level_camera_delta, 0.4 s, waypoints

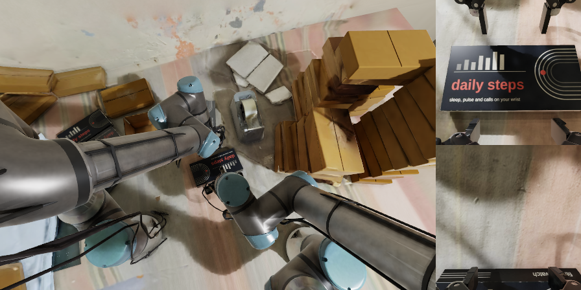R -5 731 139, -10 97 24, -93 0 -36, 87. L -56 739 271, 15 91 -38, -93 0 -36, 87. Camera 761, -3 93 37, 100 3 0

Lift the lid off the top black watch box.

R500513500500500500500 L501515497499500499501
